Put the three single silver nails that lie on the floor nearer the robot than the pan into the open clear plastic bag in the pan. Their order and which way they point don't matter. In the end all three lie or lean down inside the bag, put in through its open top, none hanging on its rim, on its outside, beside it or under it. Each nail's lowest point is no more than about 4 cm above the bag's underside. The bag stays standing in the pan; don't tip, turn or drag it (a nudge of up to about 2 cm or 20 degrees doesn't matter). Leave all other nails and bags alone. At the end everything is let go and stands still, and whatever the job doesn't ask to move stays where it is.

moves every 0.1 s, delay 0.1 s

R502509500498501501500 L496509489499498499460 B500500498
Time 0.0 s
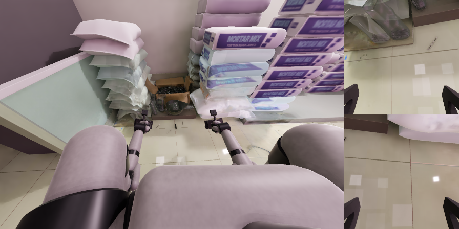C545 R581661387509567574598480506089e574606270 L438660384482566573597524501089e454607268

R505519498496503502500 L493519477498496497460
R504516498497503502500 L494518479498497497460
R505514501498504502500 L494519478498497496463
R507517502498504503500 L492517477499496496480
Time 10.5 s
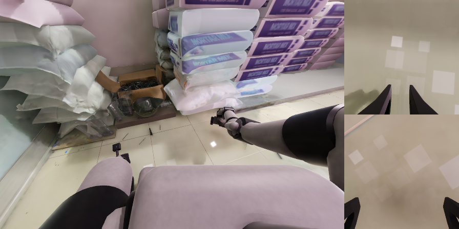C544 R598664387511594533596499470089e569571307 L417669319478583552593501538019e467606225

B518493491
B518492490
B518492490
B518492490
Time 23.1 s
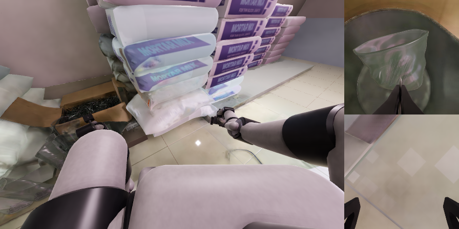C545 R598666385511594533596499471089e570573304 L381632345456572554577499564002e455604260

L490497509501498502499e504498515
L496498510
L496500508501498500499
L495500507
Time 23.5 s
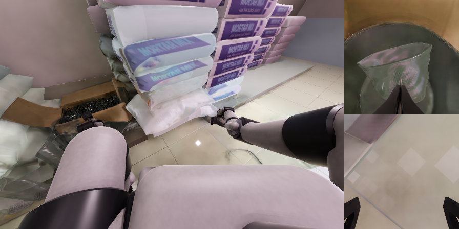C545 R598666385511594533596499471089e570573304 L377630348453571553576501565002e455603265

L494499507501498501499
L494499505
L496499503
L497499501
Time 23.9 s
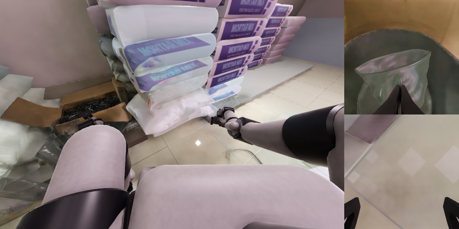C545 R598666385511594533596499471089e570573304 L376630350453570554575500566002e455602267

L497499500
L498501499
L498501499
L498500499
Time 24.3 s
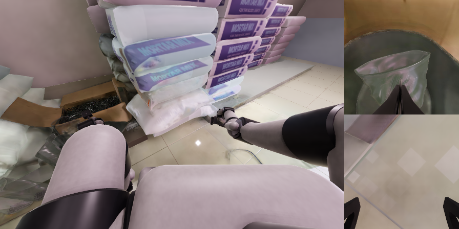C545 R598666385511594533596499471089e570573304 L376630351453570554575500566002e455601267

hold
hold
hold
L500502500
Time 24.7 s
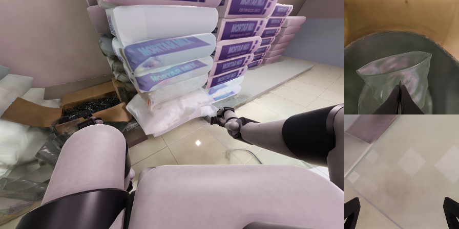C545 R598666385511594533596499471089e570573304 L376629351452570553574501567002e455601267

hold
L490501508505499505499
L481500516510499509499
L479503520512499510499
L481503521512499510499
L481504522512499510499
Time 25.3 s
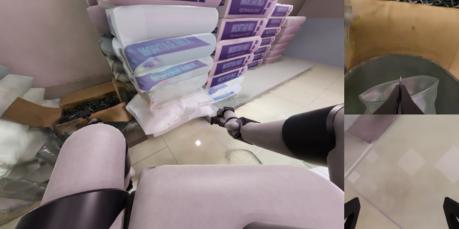C545 R598666385511594533596499471089e570573304 L367629356442555560573501569002e454601269

L480506522512500510499
L480508522511500510498
L479508521511499511498e488480526
L487501515507500507498
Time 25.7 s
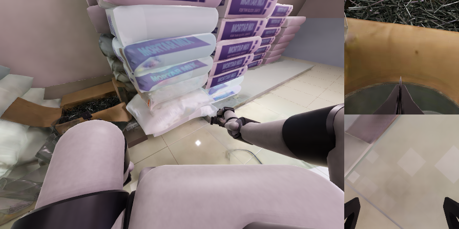C545 R598666385511594533596499471089e570573304 L358633364433533566570501571002e452597275

L498507509503501502498
L501514503
L501517501
L504514497
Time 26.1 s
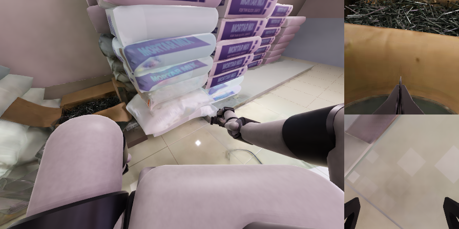C545 R598666385511594533596499471089e570573304 L358638366432531567571501571002e450593279

L503507496
L504506496
L504507495
L503505497
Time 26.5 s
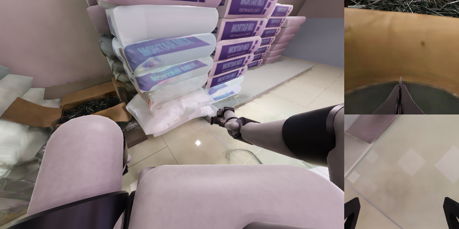C545 R598666385511594533596499471089e570573304 L358640364432531567570502571002e450593279

L504504499
L504504498
L505506496
L505507496
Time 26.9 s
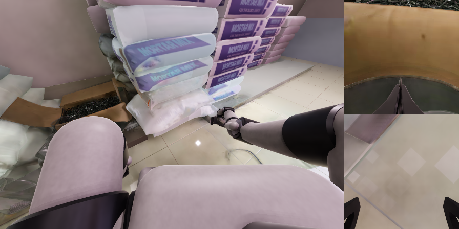C545 R598666385511594533596499471089e570573304 L359642363432531567571502571002e451594277

L503505498501501499514
L502505499501501499510
L503505499501501499508
L502503500
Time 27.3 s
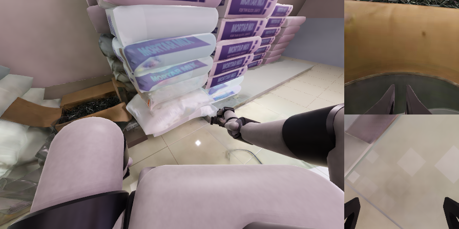C545 R598666385511594533596499471089e570573304 L359642362432530567571502571012e451595277

L502504500
L502504500
L502502500
L501502500
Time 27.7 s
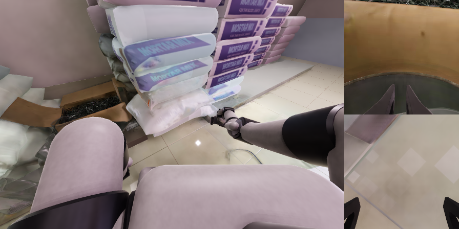C545 R598666385511594533596499471089e570573304 L359642363433529568571501570012e451595276

L502505499
L501504499
L501503499
L501503500
L501503499
hold
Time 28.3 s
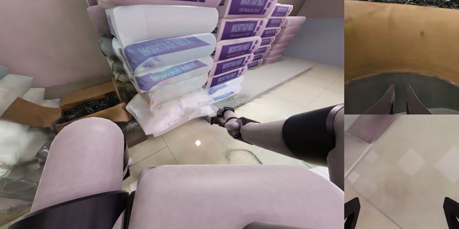C545 R598666385511594533596499471089e570573304 L359642363433529568571501570012e451595276

hold
L500502500
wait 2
L501486499499500499500
L503472498497500498500
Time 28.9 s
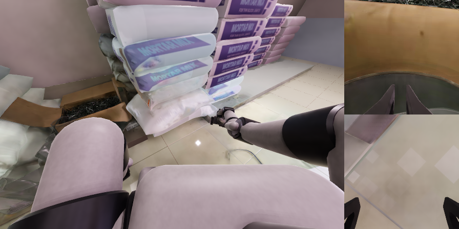C545 R598666385511594533596499471089e570573304 L360642362433530568571500570012e452596275

L510474493493501495500
L516484488488502491500
L519493484486503489500
L519495483486503489500
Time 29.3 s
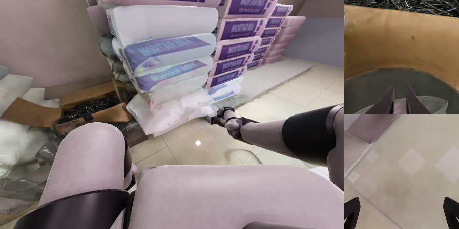C545 R598666385511594533596499471089e570573304 L366634359439546565573500569012e456601270

L518494482486504490500
L517492480486504491500
L515495473487506493508
L513495468489508494508
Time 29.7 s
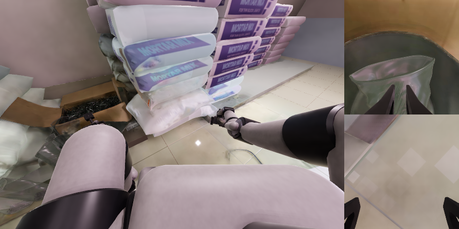C545 R598666385511594533596499471089e570573304 L376634350455569556578500563015e456603265

L507497473492506496505
L505500472495507498500
L506499470496510499500
L505502462495511500500
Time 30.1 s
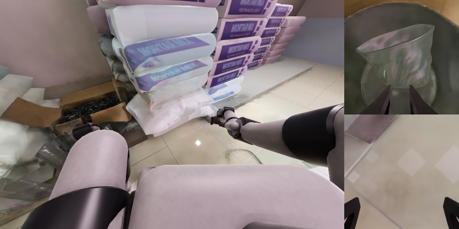C545 R598666385511594533596499471089e570573304 L380634340464576555583500555019e452604256

L506504462495511500500
L507503463495511499500
L507503463494511499500
L508503465494511500500
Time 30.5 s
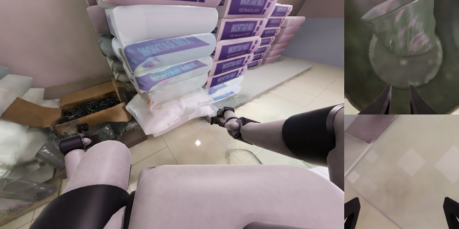C545 R595670381511594533595499470089e565577301 L379639324475580555591500541019e443608237

L509505466495512500500
L509506466495512499500
L508510467494512500500
L510512470494514500500
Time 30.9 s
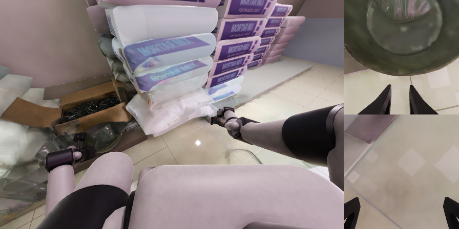C545 R595670381511594533595499470089e565577301 L383642307486585551597500526019e440603219

L509512475494513500500
L509515475494513501500
L510518477493514501500
L508516480494511501500
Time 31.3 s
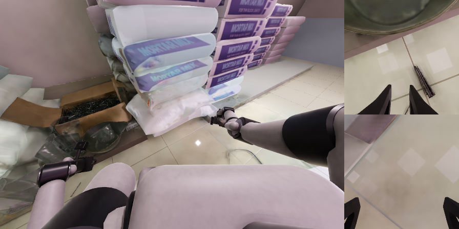C545 R595670381511594533595499470089e565577301 L386648298495589546599500511019e438598209

L506518481494512502500
L505520479493514503500e502494487
L505519481493511502500e506500492
L507520482494511501500
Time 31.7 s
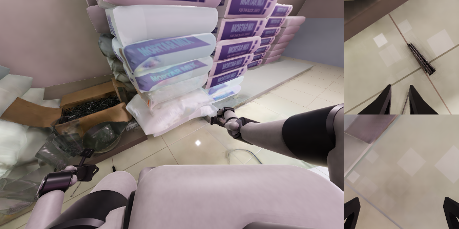C545 R595670381511594533595499470089e565577301 L390655289501592538600502494019e439594202

L508522480493513501500
L508520482494510501500
L505523484495509501500
L504526485495510501500
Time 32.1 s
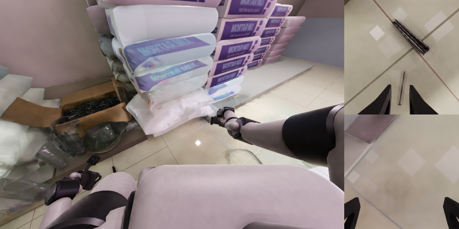C545 R595670381511594533595499470089e565577301 L393662282505595530598502479019e444596200

L505528484494509500500
L501524493497506501500
L497521500499503501500e509513511
L495518503e511516514
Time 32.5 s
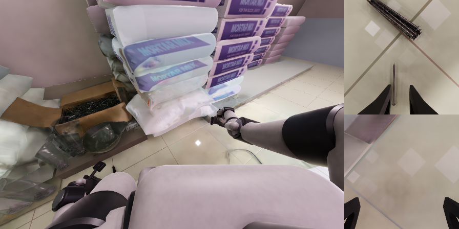C545 R595670381511594533595499470089e565577301 L395673276508597523595499469019e447598200

L497512508
L498510507
L496509505
L495508505e509511512
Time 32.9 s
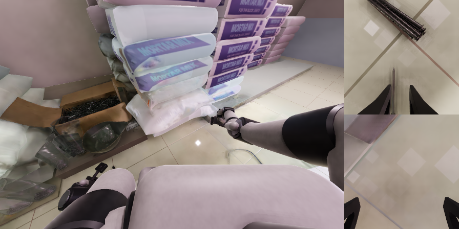C545 R595670381511594533595499470089e565577301 L395678277509597523595498469019e450602204

L495508506e511513513
L498508506500501501500
L498508505
L497504505
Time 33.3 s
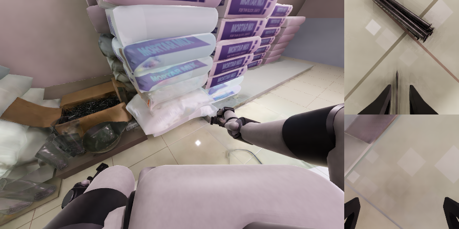C545 R595670381511594533595499470089e565577301 L394681277508597523595499469019e453604207

L497501504e504506506
L496500504e504505506
L498500505
L496499504
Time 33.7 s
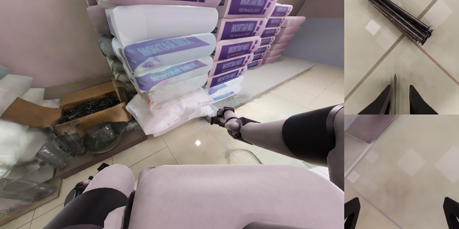C545 R595670381511594533595499470089e565577301 L395682278508597522595500469019e454605208

L496499503
L497500502
L498501501
hold
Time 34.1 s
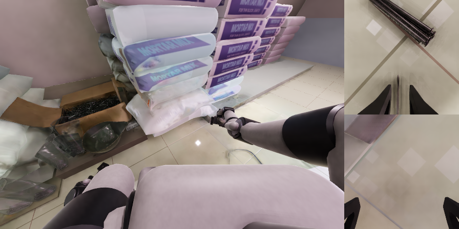C545 R595670381511594533595499470089e565577301 L394681278507597523595500469019e454606208

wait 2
L499504499
L498506498501501499500
L498507498
L498507499e509507507
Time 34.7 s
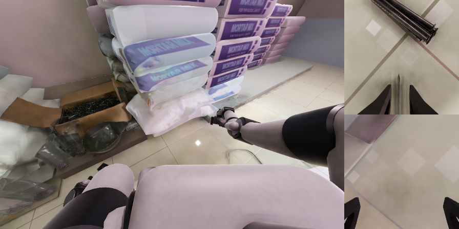C545 R595670381511594533595499470089e565577301 L394683277508597522595500467019e454606209

L499507501e511509510
L500506501
L501507499
L500506500
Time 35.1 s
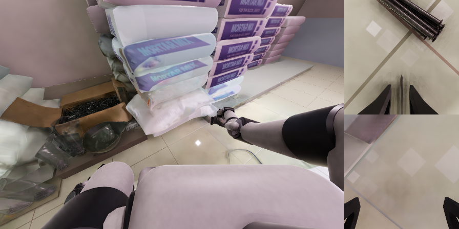C545 R594670381511594533595499470089e565577301 L393685277508597523594500467019e456608212

L500506501e508506508
L500505501e510507509
L502505501
L501504500
